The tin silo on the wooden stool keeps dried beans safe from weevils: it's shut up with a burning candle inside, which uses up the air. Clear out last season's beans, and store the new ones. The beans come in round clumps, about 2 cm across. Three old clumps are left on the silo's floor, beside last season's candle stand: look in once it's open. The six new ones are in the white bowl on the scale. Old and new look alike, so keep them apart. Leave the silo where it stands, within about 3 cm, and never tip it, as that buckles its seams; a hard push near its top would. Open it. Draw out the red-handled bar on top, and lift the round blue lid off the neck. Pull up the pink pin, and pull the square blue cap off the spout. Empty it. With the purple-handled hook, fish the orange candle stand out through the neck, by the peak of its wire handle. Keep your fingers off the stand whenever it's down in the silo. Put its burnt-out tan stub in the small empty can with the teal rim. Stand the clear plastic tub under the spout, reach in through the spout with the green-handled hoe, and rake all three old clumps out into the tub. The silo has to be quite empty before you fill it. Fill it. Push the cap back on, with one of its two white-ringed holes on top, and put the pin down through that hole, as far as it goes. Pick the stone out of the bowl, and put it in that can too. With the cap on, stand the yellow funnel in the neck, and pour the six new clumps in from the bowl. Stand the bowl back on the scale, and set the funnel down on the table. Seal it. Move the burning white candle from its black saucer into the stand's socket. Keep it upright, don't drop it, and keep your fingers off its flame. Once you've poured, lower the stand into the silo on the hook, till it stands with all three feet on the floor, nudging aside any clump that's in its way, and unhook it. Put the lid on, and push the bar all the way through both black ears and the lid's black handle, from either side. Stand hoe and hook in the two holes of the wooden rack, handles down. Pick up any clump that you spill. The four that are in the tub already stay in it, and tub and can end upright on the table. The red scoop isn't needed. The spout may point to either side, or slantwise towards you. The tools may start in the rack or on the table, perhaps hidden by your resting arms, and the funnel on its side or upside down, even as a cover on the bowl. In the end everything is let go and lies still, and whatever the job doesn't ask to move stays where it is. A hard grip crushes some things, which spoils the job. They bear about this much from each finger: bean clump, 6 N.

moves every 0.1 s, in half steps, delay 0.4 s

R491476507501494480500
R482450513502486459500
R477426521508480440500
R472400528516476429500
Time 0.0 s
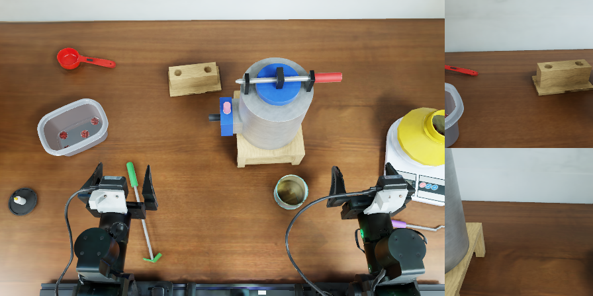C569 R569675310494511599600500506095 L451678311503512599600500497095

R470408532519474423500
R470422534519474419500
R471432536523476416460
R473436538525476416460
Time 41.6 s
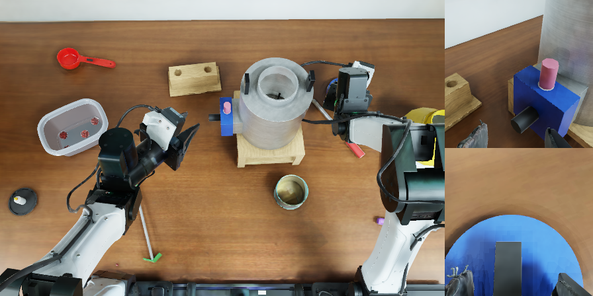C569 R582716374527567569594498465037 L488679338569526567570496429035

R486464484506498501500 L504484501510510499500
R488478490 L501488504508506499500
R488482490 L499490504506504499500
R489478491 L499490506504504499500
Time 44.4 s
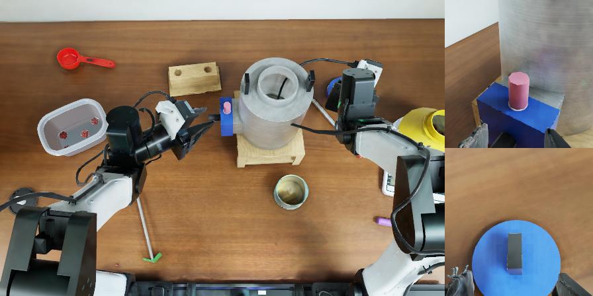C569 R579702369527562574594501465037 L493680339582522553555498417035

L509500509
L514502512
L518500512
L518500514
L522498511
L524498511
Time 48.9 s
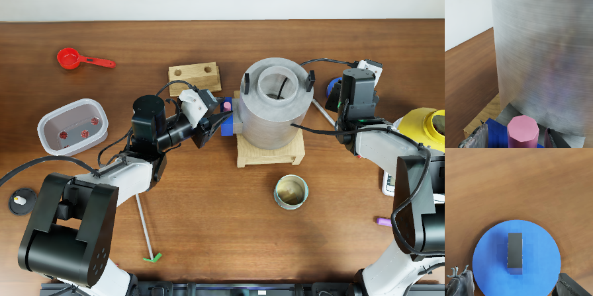C569 R579702369527562574594501465037 L504682346582522552554498416015

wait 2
L496480499506498499490
L495460497510498497490
L495442493515498494490
L493424491519500491490
L492414489523500489490
L492410487523500489490
L490418483519500489490
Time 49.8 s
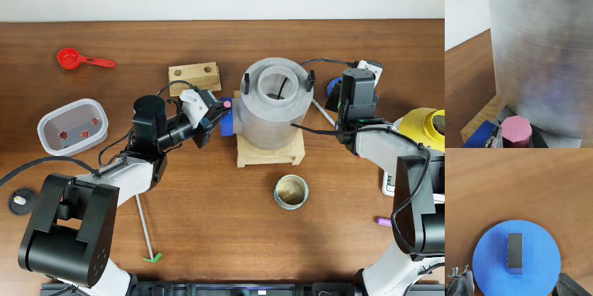C569 R579702369527562574594501465037 L504681346582521553555498416015

L490430483515500492490
L492452485509500495490
L492470487505502495490
L493484491
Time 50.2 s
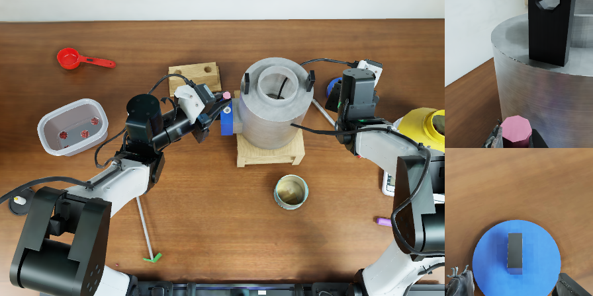C569 R579702369527562574594501465037 L504669346582510556555505417015

L495488491
L500464498486500502490
L505438505470496504490
L505426495461490508490
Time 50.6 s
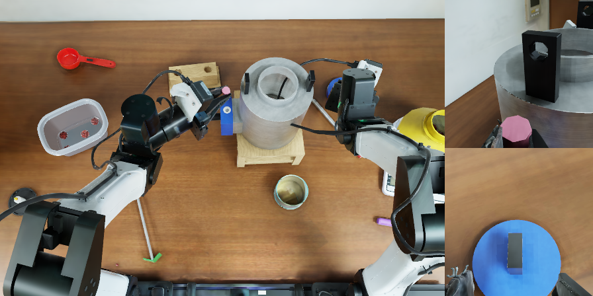C569 R579702369527562574594501465037 L504664345583506556556507417015

L506430483459488510490
L503478461452486517490
L500512454448484519490
L492534443449482525490
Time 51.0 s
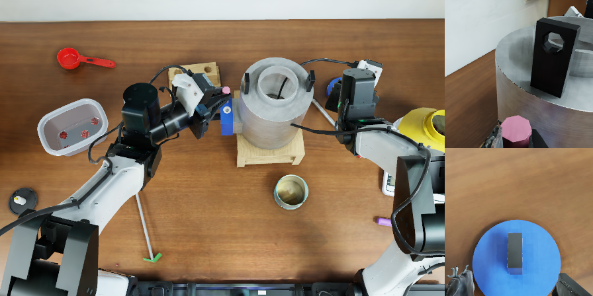C569 R579702369527562574594501465037 L504663346581523554557491419015

L489542437451482527490
L480548430454484531490
L477554424452484535490
L471558419455486539490
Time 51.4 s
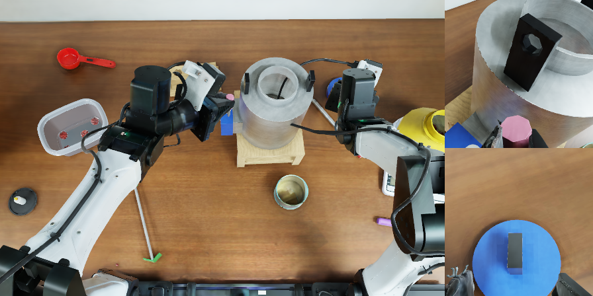C569 R579702369527562574594501465037 L505667337573552545564471429015

L467564420455488543490
L460572419458488546490
L458582419459490550490
L452588418459492554490
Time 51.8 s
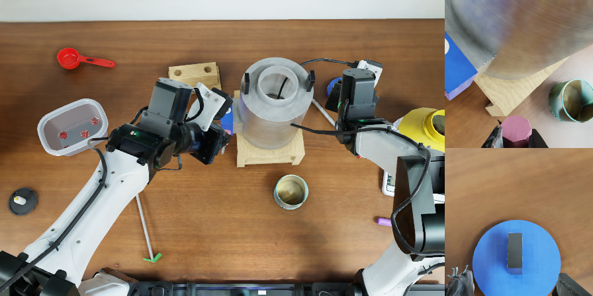C569 R579702369527562574594501465037 L502679321556578527575465445015

L446594417459494556490
L440600418462496558490
L435608414464498562490
L439602422471498555490
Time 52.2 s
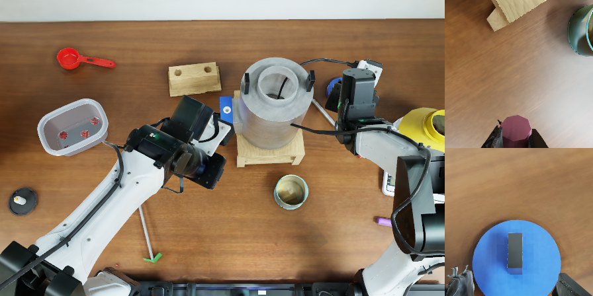C569 R579702369527562574594501465037 L497692306532595505585474455015

L442590433478500545490
L455570456486498530490
L468558470491498519490
L475552479494498513490
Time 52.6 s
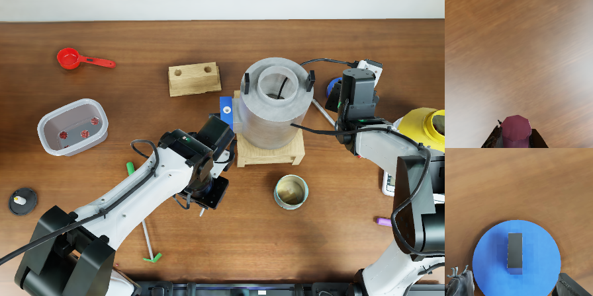C569 R579702369527562574594501465037 L491707295504599487590491457015

L479552477493498509490
L478538475493500509490
L478522473491500507490
L481510476493500507490
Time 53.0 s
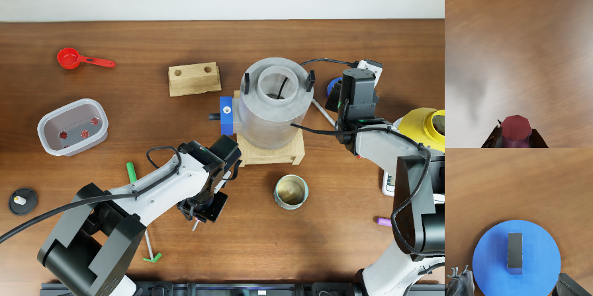C569 R579702369527562574594501465037 L487717292494598483591498458015

L483508478495500505490
L483508478495500505490
L483508478495500505490
L483508478493500505490
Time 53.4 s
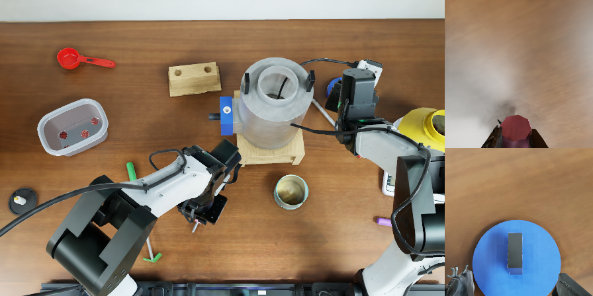C569 R579702369527562574594501465037 L487720291493598483591499458015

L483508478495500505490
L486506484495500505490
L488504486495500505490
L488504488
L490504487
L490504487
L490504487
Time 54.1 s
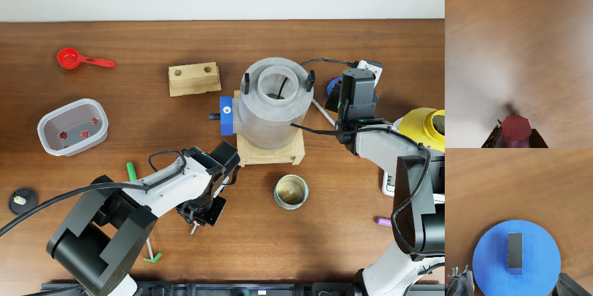C569 R579702369527562574594501465037 L486721290492598482591500458015

L490504487
L490504487
L490504489
L493504491
L495502493
L495502495
L495502495
L495502495
L495502495
L495502495
L497502496
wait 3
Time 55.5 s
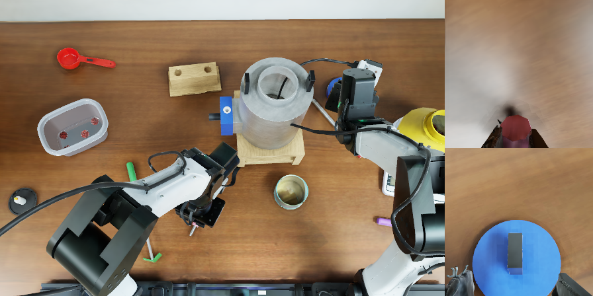C569 R579702369527562574594501465037 L485721289491598481591500458015

hold
L500498500500500500516
L500498500500500500516
L500498500500500500513
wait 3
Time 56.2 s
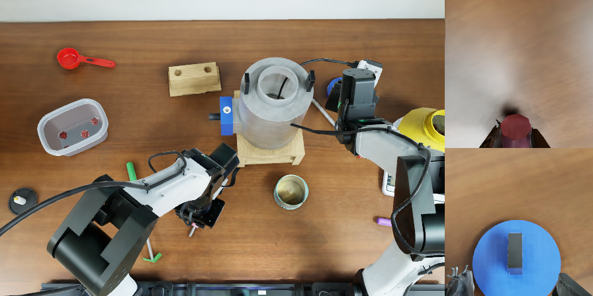C569 R579702369527562574594501465037 L485721289491598481591500458029

hold
hold
L503470508504500497500
L508438513505500495500
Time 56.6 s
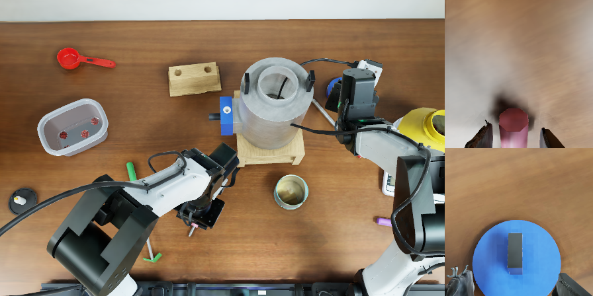C569 R579702369527562574594501465037 L485721289491598480591500458029

L518416528511500492500
L531404546518500485500
L526432541516500488500
L518462528513500490500
L521464546505510475500
L526452567498520458500
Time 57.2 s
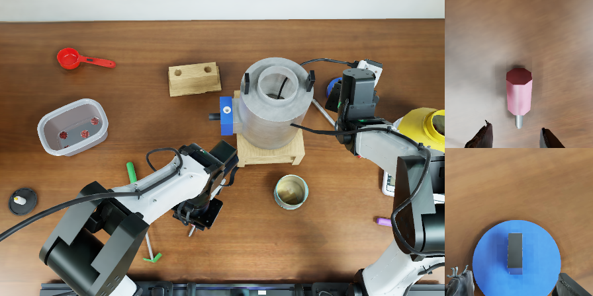C569 R579702369527562574594501465037 L484712289489597479591501458029

L530432599502532439500
L532428611502544429500
L530426611510552426500
L528426613519554423500
